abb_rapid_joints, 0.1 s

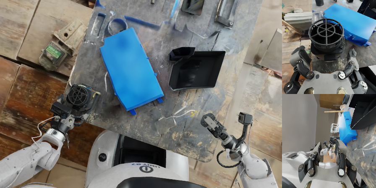R joints -132 -42 96 -109 31 -38 33, 270 -215 211, 65 76 1, 13 -9 -99, 45. L joints 110 -19 -46 -111 36 22 32, 273 290 105, 85 -32 -41, -35 -94 0, 120. Camera 280 36 1195, 5 0 -100, 11 -99 1
T_ROB_R: MoveAbsJ [-131.5,-42.3,95.8,-108.7,30.7,-37.8,33.0], vmax, fine, tool0;
T_ROB_R: g_MoveTo 45.3;
T_ROB_L: MoveAbsJ [110.1,-19.2,-45.7,-110.6,36.3,21.7,32.1], vmax, fine, tool0;
T_ROB_L: g_MoveTo 119.6;

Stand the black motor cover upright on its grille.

T_ROB_R: g_MoveTo 44.6;
T_ROB_L: MoveAbsJ [109.2,-19.7,-45.7,-110.1,36.8,21.1,31.3], vmax, fine, tool0;
T_ROB_L: g_MoveTo 79.3;
